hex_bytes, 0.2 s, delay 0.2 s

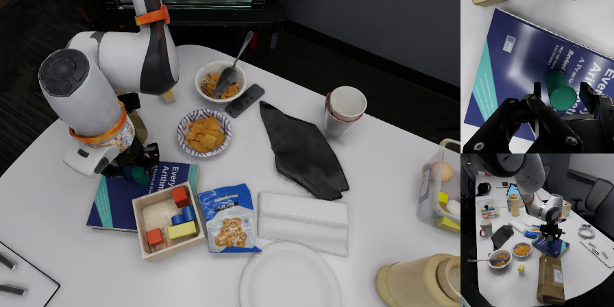R -223 645 275, 0 100 0, 96 0 27, 52. Camera 732, -1 89 45, 100 1 0

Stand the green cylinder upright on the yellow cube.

7F47F88008067F280367B
